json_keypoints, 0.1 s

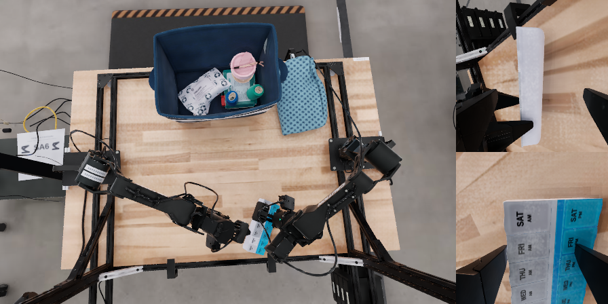R -210 -133 60, 17 40 -90, -36 -83 -43, 66. L -245 -32 96, -28 -64 -72, 28 66 -70, 79. Camera -167 -6 1041, 19 -1 -98, -6 -100 0
{"right": {"points": [-230.3, -180.9, 168.5, -194.3, -97.7, 78.9, -224.7, -168.7, 41.8]}, "left": {"points": [-212.1, 44.3, 182.5, -231.5, 0.5, 61.7, -259.3, -65.2, 131.0]}}

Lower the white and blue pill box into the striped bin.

{"right": {"points": [-237.9, -203.3, 157.8, -197.1, -110.4, 81.5, -224.0, -173.7, 35.1]}, "left": {"points": [-218.2, 29.2, 181.9, -237.7, -15.2, 61.3, -265.8, -80.6, 131.3]}}
